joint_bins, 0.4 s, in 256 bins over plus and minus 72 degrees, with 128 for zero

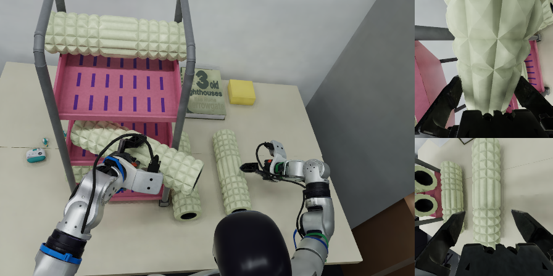R joints -64 -53 17 40 91 79 -9, 383 -184 115, 45 44 -78, 1 -87 -49, 81. L joints -56 107 -19 -16 -27 -2 -51, 311 170 334, 74 -44 -51, -45 24 -86, 74. Camera -116 196 989, 57 -23 -79, -13 -97 19

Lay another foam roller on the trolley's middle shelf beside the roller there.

128 128 128 128 128 128 128 255 137 120 123 165 135 89 141 106
